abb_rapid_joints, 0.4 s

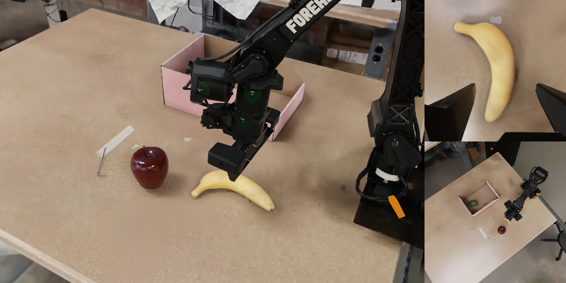R joints 19 95 45 -36 0 19, 249 82 66, 6 1 -100, 0 -100 -1, 67. Camera 9 638 607, 38 -68 -63, -87 -49 2
MoveAbsJ [18.6,95.4,45.5,-36.2,0.4,18.8], vmax, fine, tool0;
g_MoveTo 66.6;

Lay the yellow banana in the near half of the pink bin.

MoveAbsJ [18.7,102.9,43.3,-26.6,0.4,17.8], vmax, fine, tool0;
g_MoveTo 65.2;
